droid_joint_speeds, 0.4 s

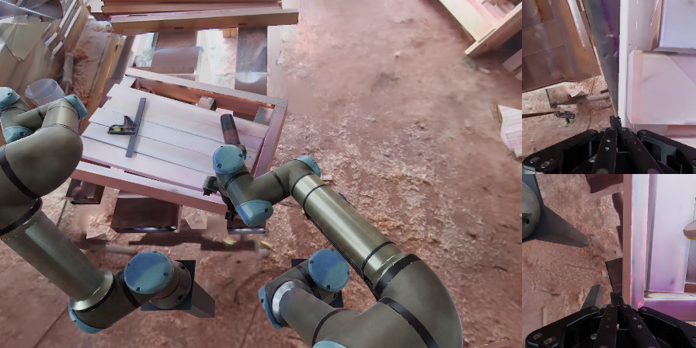R joints 119 -112 133 -111 -90 136, 202 15 150, 0 -1 -100, 96 -27 0, 1. L joints 122 -64 92 -119 -90 -130, 460 702 89, 0 0 -100, -29 -96 0, 0. Camera -174 -48 1048, 50 -2 -87, -1 -100 1

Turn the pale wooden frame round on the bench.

[-0.05, 0.07, 0.15, -0.24, 0.02, -0.05, 1.00, 0.00, 0.00, 0.00, 0.01, 0.00, 0.00, 1.00]
